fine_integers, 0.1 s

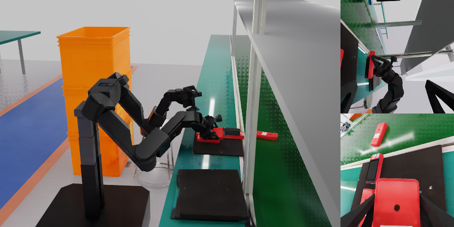R 699 -148 97, 69 43 -58, 5 -83 -56, 61. L 597 77 190, 62 -78 7, -11 0 99, 99. Base. Camera 588 -1812 803, -7 94 -34, 100 7 0
69867,-14779,9677,-23741,2267,-9732,6088,59690,7692,18981,14695,4415,6051,9866,0,0,0

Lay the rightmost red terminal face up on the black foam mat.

69254,-14853,10942,-22496,2766,-9269,2014,58691,5521,18842,14700,4375,6008,9996,-1,0,0
